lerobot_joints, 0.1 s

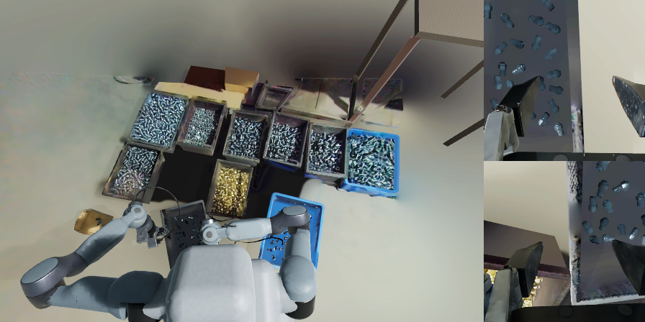R joints -19 76 -65 104 -64 5 -78, 272 108 171, 23 17 -96, -20 97 12, 66. L joints 35 -14 38 -104 41 -46 50, 220 335 170, -23 -17 -96, -20 97 -12, 66. Camera 65 -47 1516, 40 -3 -92, -4 -100 1
{"right_j1.pos": -19.1, "right_j2.pos": 75.6, "right_j3.pos": -65.2, "right_j4.pos": 103.9, "right_j5.pos": -63.9, "right_j6.pos": 5.1, "right_j7.pos": -77.6, "right_grip.pos": 65, "left_j1.pos": 34.6, "left_j2.pos": -13.6, "left_j3.pos": 37.7, "left_j4.pos": -104.4, "left_j5.pos": 40.9, "left_j6.pos": -46.4, "left_j7.pos": 49.7, "left_grip.pos": 65}

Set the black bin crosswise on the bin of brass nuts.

{"right_j1.pos": -19.3, "right_j2.pos": 75.9, "right_j3.pos": -65.7, "right_j4.pos": 102.8, "right_j5.pos": -64.1, "right_j6.pos": 4.9, "right_j7.pos": -76.5, "right_grip.pos": 65, "left_j1.pos": 34.7, "left_j2.pos": -14.4, "left_j3.pos": 37.9, "left_j4.pos": -103.5, "left_j5.pos": 41.9, "left_j6.pos": -46.4, "left_j7.pos": 49.1, "left_grip.pos": 65}
